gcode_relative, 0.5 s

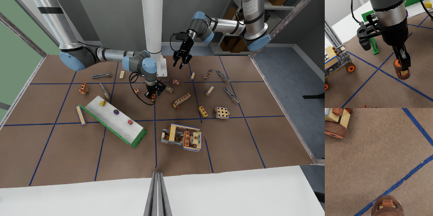R 435 -22 128, 0 0 -100, 79 -61 0, 51. L 297 166 295, 65 -41 -64, -70 -65 -29, 53. Camera 857 1 809, -41 7 -91, 6 100 5

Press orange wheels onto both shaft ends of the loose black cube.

T1 G91 G1 X19.2 Y18.8 Z-7.1 A0.1 B0.0 C1.8 S11.5
T2 G91 G1 X0.0 Y0.0 Z0.0 A0.0 B0.0 C0.0 S53.5
